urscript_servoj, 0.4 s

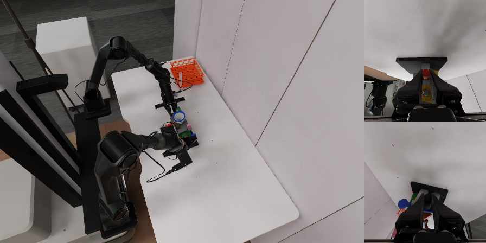R joints 23 100 -49 23 19 90, 331 -126 85, 32 32 -89, -94 -2 -35, 16. L joints -10 121 -68 -57 49 -58, 362 103 56, 1 -64 -77, 100 3 0, 14. Camera 134 -627 959, 22 58 -78, 93 -36 0
servoj([0.4009, 1.7425, -0.8611, 0.4071, 0.3350, 1.5648]) # right
rq_move(215) # right
servoj([-0.1802, 2.1089, -1.1823, -0.9922, 0.8481, -1.0138]) # left
rq_move(218) # left

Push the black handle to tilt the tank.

servoj([0.4178, 1.7004, -0.8449, 0.3683, 0.3575, 1.6140]) # right
rq_move(255) # right
rq_move(255) # left
